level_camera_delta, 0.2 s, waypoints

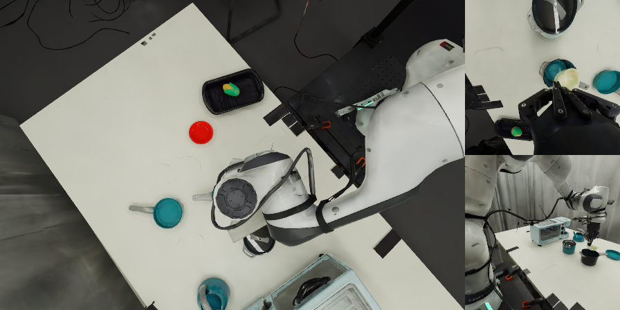R 5 708 -25, 1 100 -1, -88 0 -48, 3. Camera 869, 0 99 14, 100 0 0

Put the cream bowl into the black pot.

R501503500500500500497
